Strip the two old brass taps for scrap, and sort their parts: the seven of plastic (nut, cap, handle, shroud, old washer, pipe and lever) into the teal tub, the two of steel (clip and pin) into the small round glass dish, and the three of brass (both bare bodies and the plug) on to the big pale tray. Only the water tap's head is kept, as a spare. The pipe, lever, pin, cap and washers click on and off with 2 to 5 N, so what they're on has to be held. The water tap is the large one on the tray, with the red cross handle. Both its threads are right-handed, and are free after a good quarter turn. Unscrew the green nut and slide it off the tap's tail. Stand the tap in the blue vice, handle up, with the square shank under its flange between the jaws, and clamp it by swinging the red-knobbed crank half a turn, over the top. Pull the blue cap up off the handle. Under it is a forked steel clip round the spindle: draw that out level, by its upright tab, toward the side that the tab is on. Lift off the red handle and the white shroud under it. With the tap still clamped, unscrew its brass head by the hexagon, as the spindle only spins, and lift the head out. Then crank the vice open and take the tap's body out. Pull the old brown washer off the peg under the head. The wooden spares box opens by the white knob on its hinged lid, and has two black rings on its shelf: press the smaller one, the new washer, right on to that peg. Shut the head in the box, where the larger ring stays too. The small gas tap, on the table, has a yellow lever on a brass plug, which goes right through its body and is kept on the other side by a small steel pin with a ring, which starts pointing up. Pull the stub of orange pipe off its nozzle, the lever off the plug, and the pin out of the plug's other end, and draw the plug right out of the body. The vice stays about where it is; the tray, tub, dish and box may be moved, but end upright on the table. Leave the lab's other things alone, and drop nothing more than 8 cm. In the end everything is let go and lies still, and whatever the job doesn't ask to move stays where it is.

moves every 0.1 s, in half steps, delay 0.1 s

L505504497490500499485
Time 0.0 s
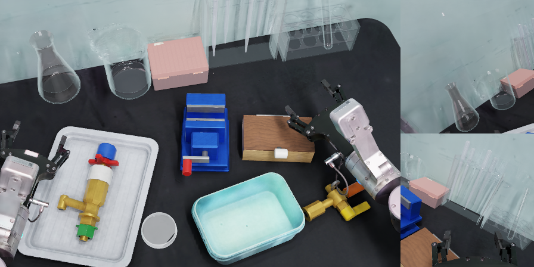C558 R547683385454512588581466547070e610654257 L433680365512511599592536484069e419652223

L509508495480498497484
L513504492472498496489
L516506488468500495500
L518504490466500497500
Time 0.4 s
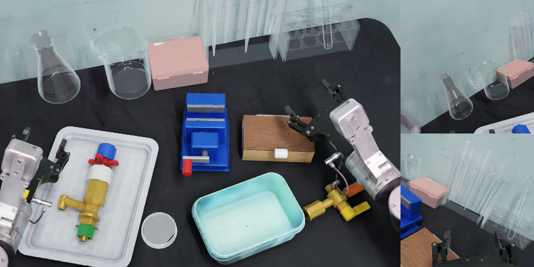C558 R547683385454512588581466547070e610654257 L435684363512531594593529479055e418651224

L517504492464498497500
L519500493466498495500
L519502493466498495500
L519504493464500495500
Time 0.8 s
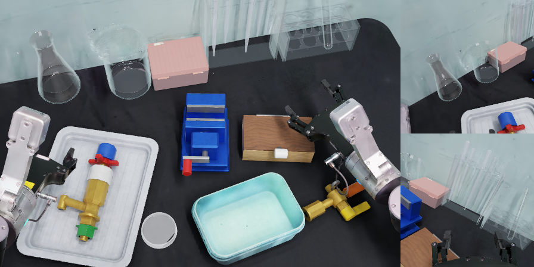C558 R547683385454512588581466547070e610654257 L438687360511555583595520474055e416649229

L523502493464500495500
L521502495464498495500
L521504495464498495500
L521504495464498495500
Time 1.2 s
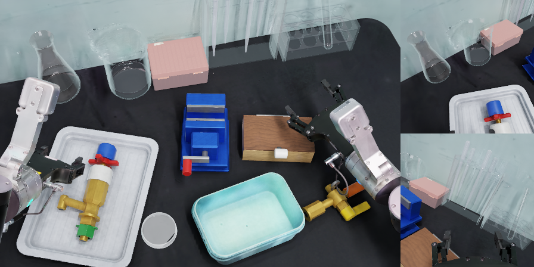C558 R547683385454512588581466547070e610654257 L441689358512573567595510472055e417647237

L521506495464498495500
L521506495464498495500
L513506496464498497500
L497508492462498500500e459376585
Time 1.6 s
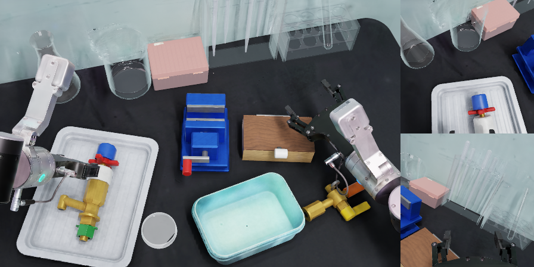C558 R547683385454512588581466547070e610654257 L449692355518588543596495472055e415636253

L493508493459496502500e481376588
L490504499463496505500
L498502500467498503500
L500500502480500501500
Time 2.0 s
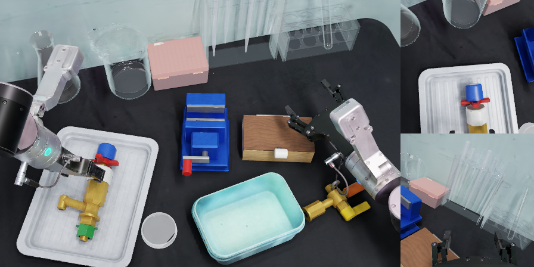C558 R547683385454512588581466547070e610654257 L451695352520597516596484476055e414616268

L495500503483500504500
L503506494480498501500
L504504499478500501500
L498500502486500502500
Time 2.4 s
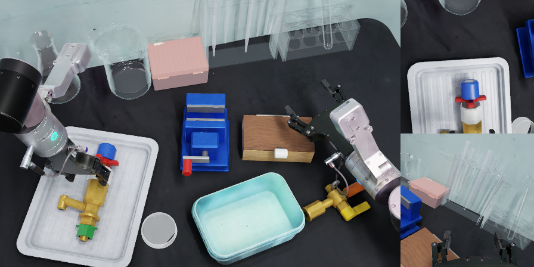C558 R547683385454512588581466547070e610654257 L452696351521598504596480479055e420607277

L493500503487500504500
L503506494482498499500
L498502502489500504500
L489498506497500506500
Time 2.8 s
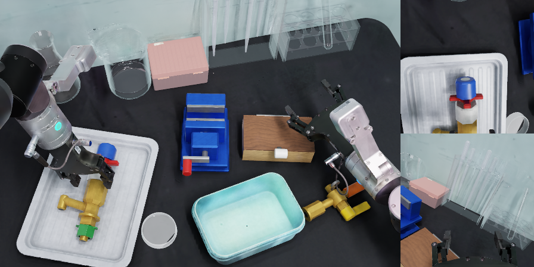C558 R547683385454512588581466547070e610654257 L453697350521597493596478482055e431600284

L496498501
hold
hold
hold
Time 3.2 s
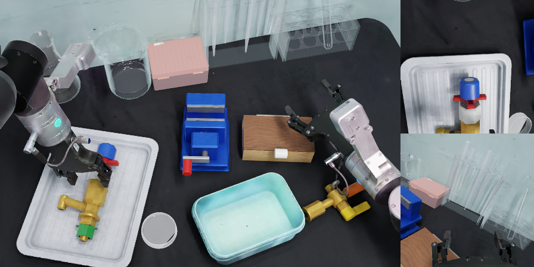C558 R547683385454512588581466547070e610654257 L452697350521598492596478482055e433600285

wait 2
L504524499500500502500
L509546495
L511556492
L511552494
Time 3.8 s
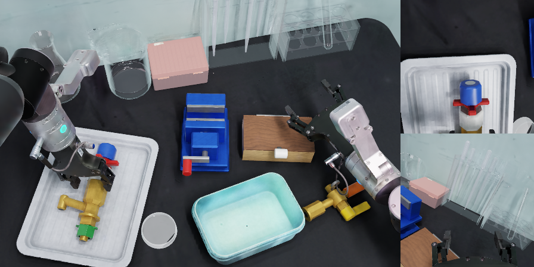C558 R547683385454512588581466547070e610654257 L453703350520598492596479482055e435602286

L507530497502500502467
L503512496500500502467e504498501
L502500498500500498477
L498498502500500500487
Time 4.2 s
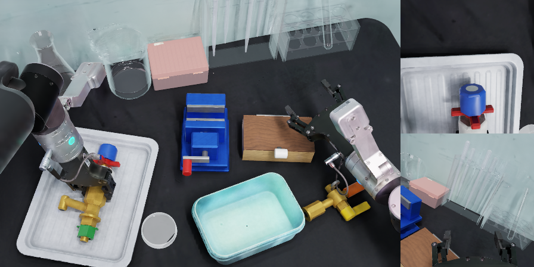C558 R547683385454512588581466547070e610654257 L454707349520598492596479482035e436605286

L498498502500500500487
L498500502500498500487
L500482502
L500466500
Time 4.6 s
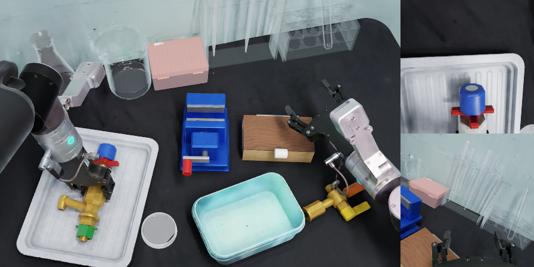C558 R547683385454512588581466547070e610654257 L454707349519598492596480483035e436604286

L499448504
L501440506
L501444506
L499450504
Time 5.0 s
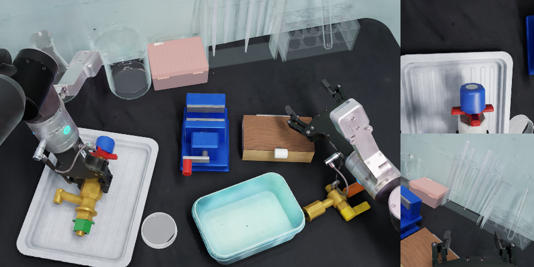C558 R547683385454512588581466547070e610654257 L454698349519598492596480483035e433599285

L499470504e498470500
L495486503
L498498502
L502496502
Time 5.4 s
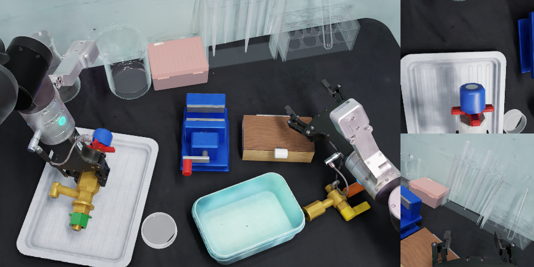C558 R547683385454512588581466547070e610654257 L454694349519598492596479483035e432594285

L502496502
L502496502
hold
hold
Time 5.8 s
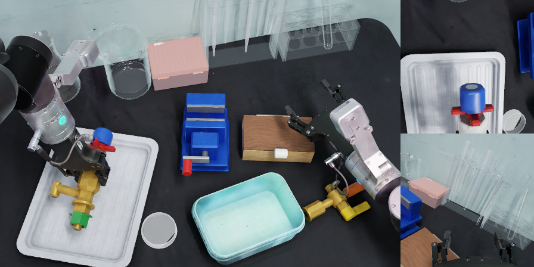C558 R547683385454512588581466547070e610654257 L454693349520598492596479483035e432594285

hold
R498492488499498510476 L510490497503500492490
R495484477497498518476 L521482495506498485490
R493476463494496525484 L531468492510494473490
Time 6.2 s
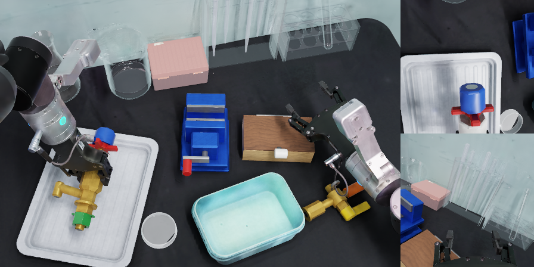C558 R547681383453510587583472548049e611655255 L457692349525597494595475483035e429593283

R491470454493496533500 L538462491513492468490
R493468450495496536500 L540458490513492466490
R491470448493494535500 L542458488511494465490
R491470448493494535500 L544456488511494463490e455488463
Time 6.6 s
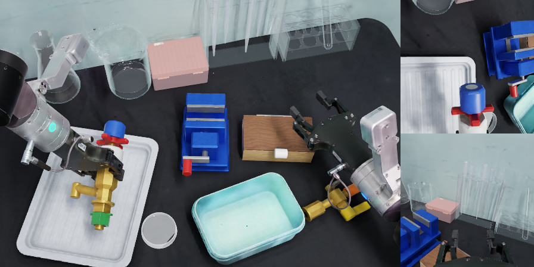C558 R545674374448502585585496552046e613655248 L465685347546589504588455484035e418590277

R491468448495496536500 L544456490513492464490e459492464
R485474449492496537500 L539458494513492466490
R477476448492494537500 L541458496511494463490
R469478451492494537500 L544456502512494461490
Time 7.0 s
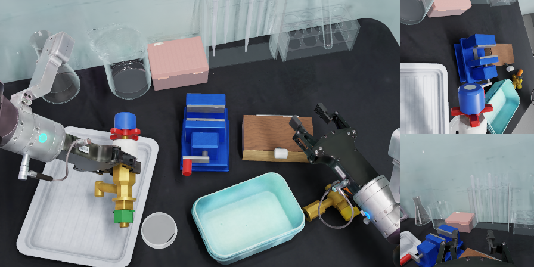C558 R542668364446491584581520555046e612656240 L474676346567573515575436483035e411590270

R465482452492496537500 L541460508511492463490
R452486455492496537500 L538460516511492463490
R442490455492494537500 L539458522513494464490
R436492456495494536500 L534460529513492466490e497542495
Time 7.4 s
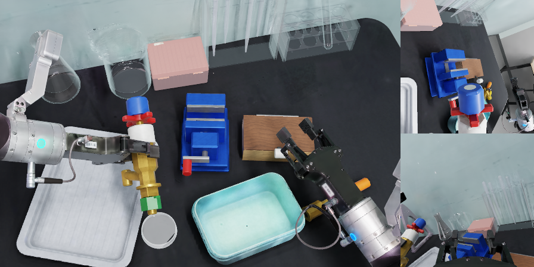C558 R533664355447481582571543556046e607659234 L482668349582553524557421479035e408595267

R435494460495496536500 L530460533511492465490e500546498
R453502473495496523500 L521472523508494475490
R453502473495496523500 L521474525507496477490
R448498470494496527500 L528466528508496471490
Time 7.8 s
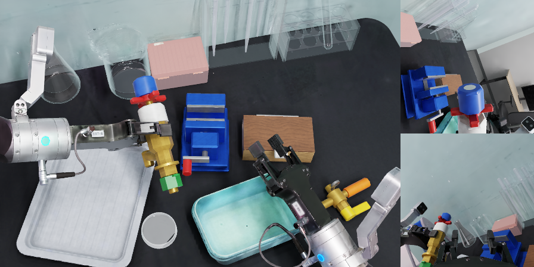C558 R524663349449473582559558556046e599663230 L486662354589535530543413476035e409601268

R451500473495496523500 L524470526507496477490
R461500478495498519500 L519478519507496481490
R465500479495498519500 L519474521507496479490e508534501
R461500476495496519500 L519476519507496481490e510536501
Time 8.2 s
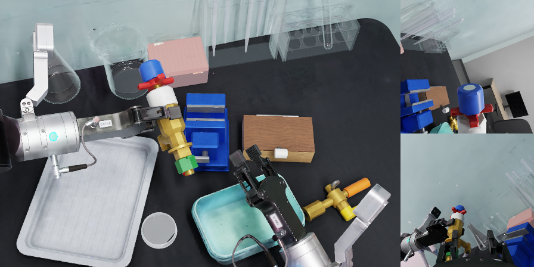C558 R514662344452467582548568555046e592665228 L491657359592520534531409472035e411605269

R470502483496498516500 L516480514505496482490
R479502489499500510500 L511484510504498488490
R483500489499500508500 L509484509503498490490
R485500492499498508500 L507484509503498490490
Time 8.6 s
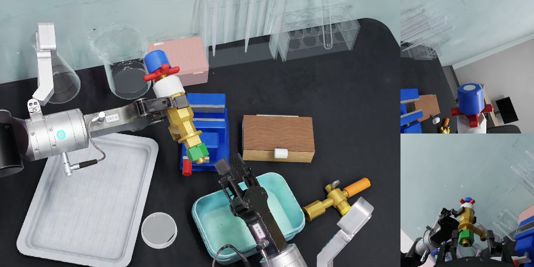C558 R510662341454465582542573555046e587666227 L493654361593513536524408470035e413609270

R485500492499498508500 L507486507503498490490
R487502492497498506500 L507486507503498490490
R485500492497498506500e499502506 L509484509501498490490e506522499
R485500492499500508500e501502508 L509484509503498490490e506524499
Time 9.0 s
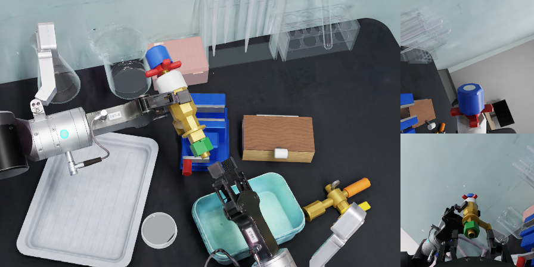C558 R508662340455464582537576554046e585666227 L494653362593508537520407469035e414611270

R489500494 L505488505503498492490
R494500497 L502494502
L500494502
L500492500
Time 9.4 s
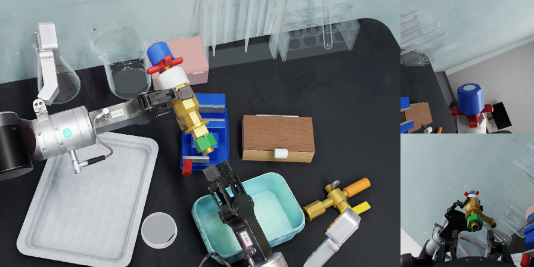C558 R506662339456463582536576554046e585666228 L494652363592506538519407468035e414613270

L502492500
L502492500
L500494500
hold
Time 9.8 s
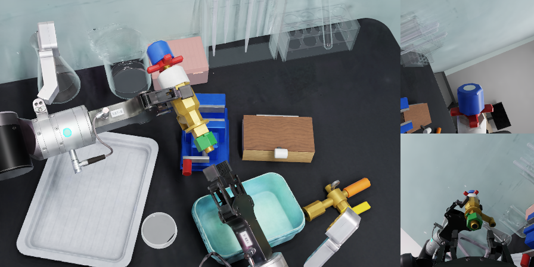C558 R506662339456463582536576554046e585666228 L495652363593505538518407468035e414613270

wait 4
R497496510497496506500
R493494519492492513500
R490492529491490517500
R491490535491490519500
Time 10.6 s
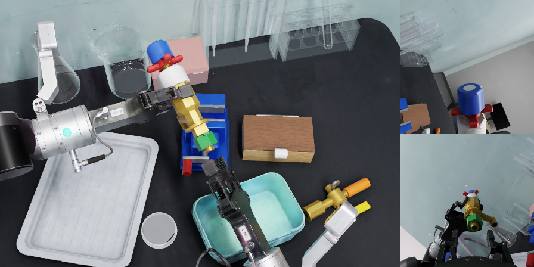C558 R505662341455463581528580552046e585666230 L495651363593504538518407468035e414613270

R486486538494494513500
R484484538e494504542
R490492525500500502467e500502530
R495498507500498498467
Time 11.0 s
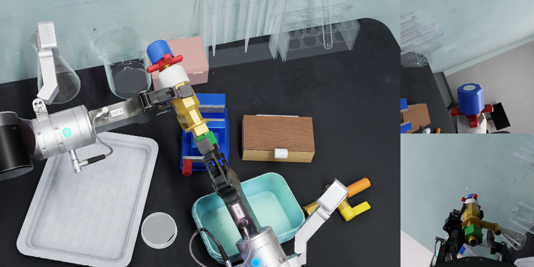C558 R503659348455462581520584550041e582667235 L495651363593504538518407468035e414613270

R500504500498500498478
R500502500500500500488
R500504500500500500488
R500504500500500500488
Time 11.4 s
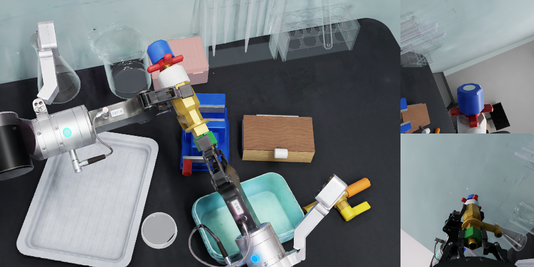C558 R502659349455462581520584550026e583667237 L495651363593504538517407468035e414613270

R500504500519516464490
R500502500539532429490
R500502498544536418490
R500502498544536420490
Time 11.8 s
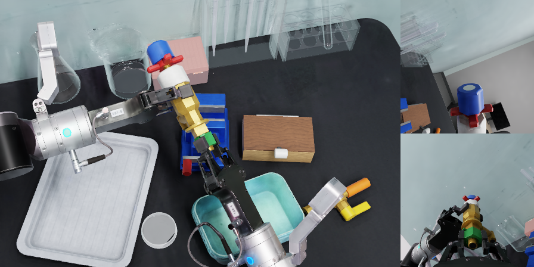C558 R502659348455462581554561558026e584667238 L495651363593504538518407468035e414613270

R500502498544538420490
R500504500546538420490
R502504500546538418490
R502504500544538418490
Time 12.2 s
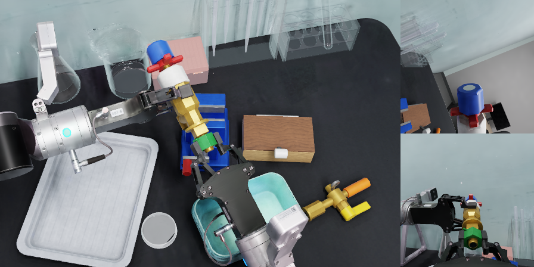C558 R502659348454462580589488545026e585667239 L494651363592505538518407468035e414613270

R504502501544538420490
R504502501544538420490e517496511
R504502501546538420490
R502502500546538418490
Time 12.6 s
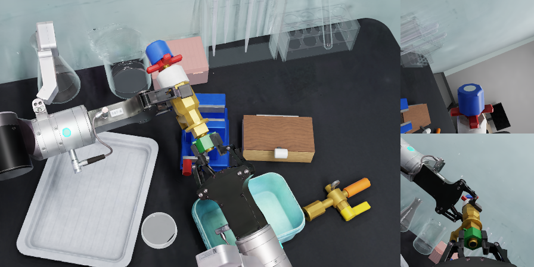C558 R502659348455462581570429506026e587666239 L494651363592504538518407468035e414613270

R509506491525522453490
R513510482506506489490
R515512480
R508508489
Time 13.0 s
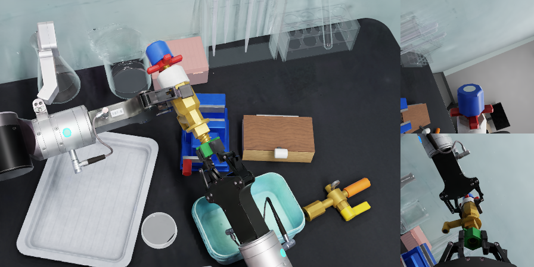C558 R503660345455462581554416491026e589666239 L495651363593504538518407468035e414613270

R507506491
R508506489
R508508487
R508508487
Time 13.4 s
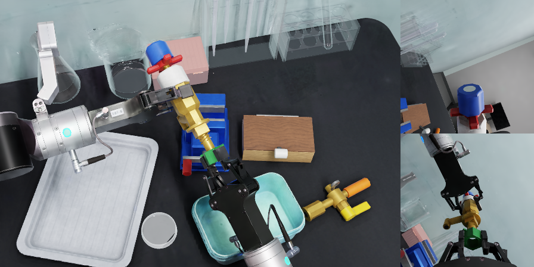C558 R505661343455462581554416491026e591665237 L495651363593504538518407468035e414613270

R508508487
R505506491
R501502494
hold
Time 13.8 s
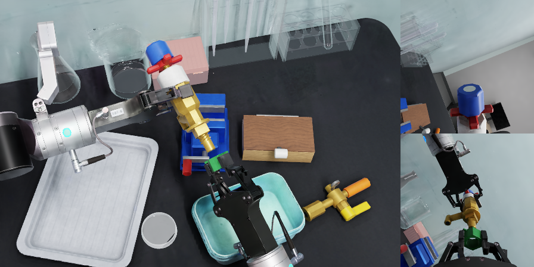C558 R506662341455463581554416491026e592665236 L495651363593504538518407468035e414613270

hold
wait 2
R500508500492500503490
R502516500481500505490
R504524499472500510490
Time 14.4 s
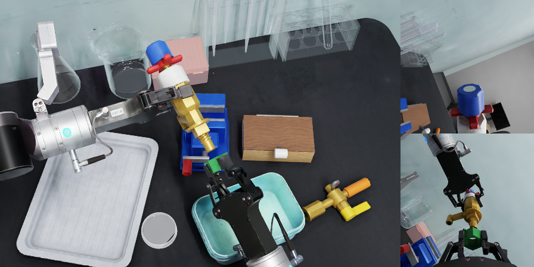C558 R506664341455467583555416497026e592665234 L495651363593504538518407468035e414613270

R506526499466500511490
R504530499464500513490
R504526499464500513490
R504528499464500513490
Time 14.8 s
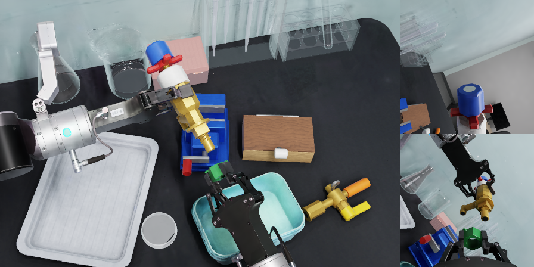C558 R506671341457486589562423518026e592665229 L495651363593504538518407468035e414613270

R506526499466502513490
R506528499464502513490
R504526499464500513490
R504524499466500513490
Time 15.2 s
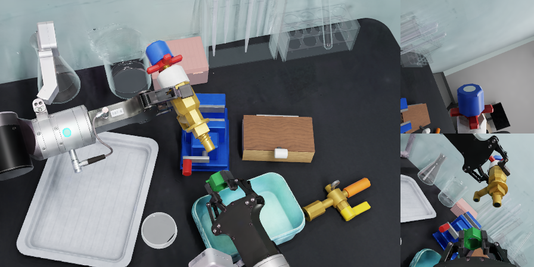C558 R507676340457504590567434535026e591664225 L495651363593504538518407468035e414613270

R506526501466500513490
R506526501464502513490
R506526501464502513490
R504524499466500513490
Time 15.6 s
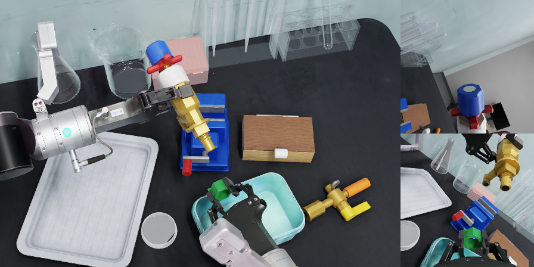C558 R507683340456526586573455552026e589664223 L495651363593504538518407468035e414613270

R506524501466500511490
R506524503466502513490
R503520505466502513490
R504522503464500513490e494506527
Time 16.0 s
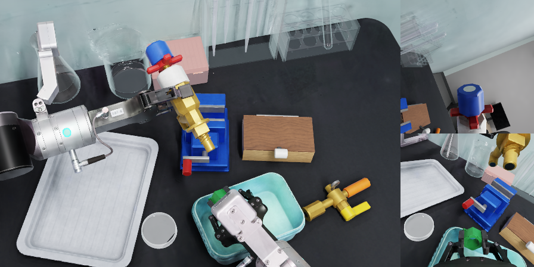C558 R508690339453545576576476561026e587665225 L495651363593504538518407468035e414613270

R503520505466500513490e497506532
R507526507475502508490
R505532507481502507490
R502530502485500506490
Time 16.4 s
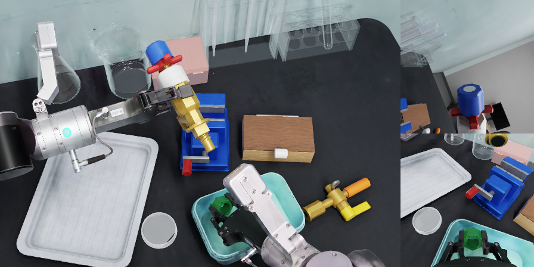C558 R508696338449555566577495564026e585666229 L495651363593504538518407468035e414613270

R503524505492500503490
R501520504
R500518502e511498508
R500516502e513498508
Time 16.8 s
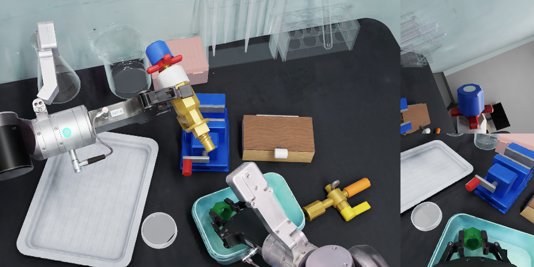C558 R509700339448557564577499564026e585666230 L495651363593504538518407468035e414613270

R502516502
R502516500
R500516500
R500512500
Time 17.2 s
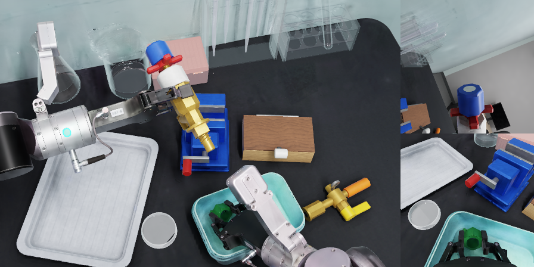C558 R509703339448557564577498564026e586666230 L495651363593504538518407468035e414613270

R500506500
hold
hold
R500500500500500500514 L503502505503496507490
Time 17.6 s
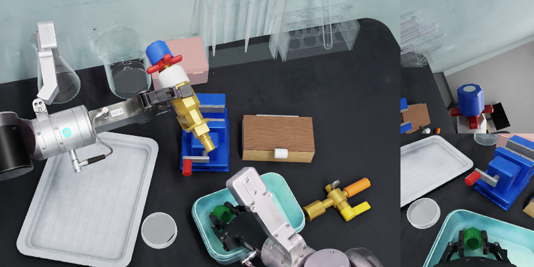C558 R509703339448557564577498564026e586666230 L495651363593504538518407468035e414613270

R500500500500500500511 L505504509508490513490
R500500500500500500508 L506500511513484520490
L508500513515480524490
L510498512517478525490
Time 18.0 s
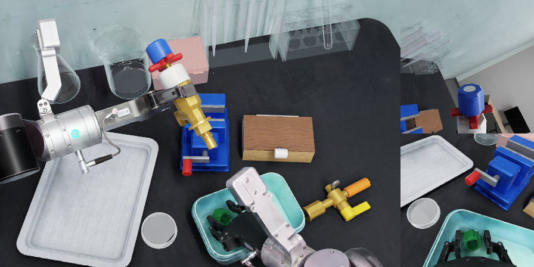C558 R509703339448557564577498564036e586666230 L495654366586515549536414464035e411612268

L512498512517478525490e485500482
L513500510517480525490e490502488
L512500512517480525490
R500476500 L512504512516480527490
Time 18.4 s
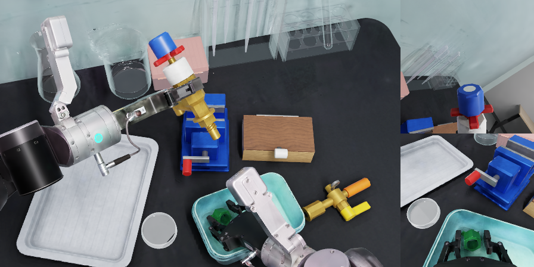C558 R509703339448557564577498564036e587666231 L497654370573524565558428462035e409610266

R500452500 L512502512516480527490
R511430510e519498519 L515502508515482522490
R524428518502498502500e531496525 L517502507515484520490
R527440520 L513502506512488518490
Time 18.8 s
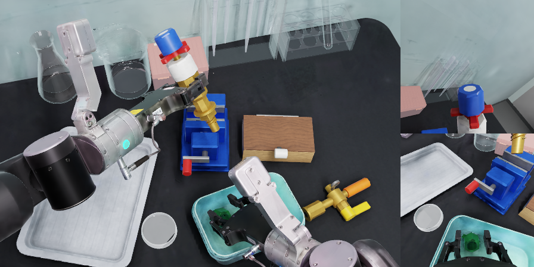C558 R510695339448558563576499565036e588666232 L497655373559528576573442465035e410610267

R537450524504496503500 L513502506510488516490
R547454527504494503500 L511500510512486518490
R560454535504496501500 L513502506512488518490
R556452532504496501500 L513500506512488518490
